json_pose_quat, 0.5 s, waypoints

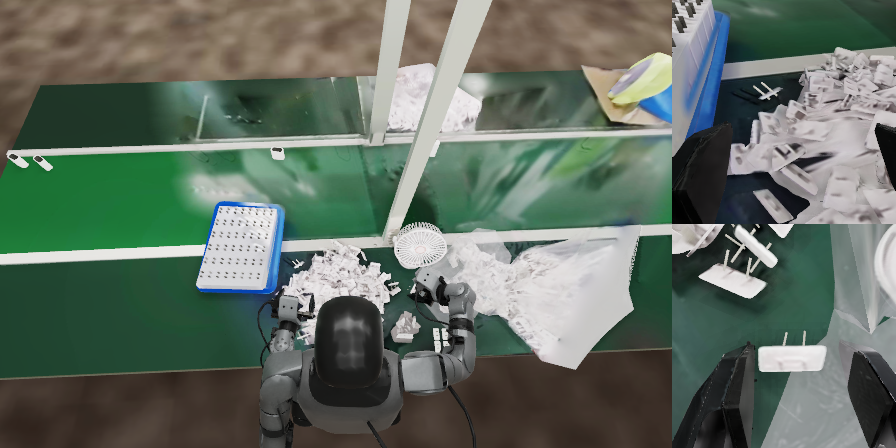R 279 -210 20, 32 59 -75, 87 -49 -2, 47. L 228 143 104, 93 -13 -34, -13 -99 3, 80. Camera -82 37 1132, 46 0 -89, 2 -100 1
{"right": {"position": [0.279, -0.210, 0.020], "rotation": [0.187, -0.809, -0.467, -0.304], "gripper": 0.047}, "left": {"position": [0.228, 0.143, 0.104], "rotation": [0.048, 0.816, -0.044, 0.574], "gripper": 0.080}}

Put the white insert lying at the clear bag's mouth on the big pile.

{"right": {"position": [0.277, -0.206, 0.017], "rotation": [0.191, -0.810, -0.467, -0.300], "gripper": 0.018}}
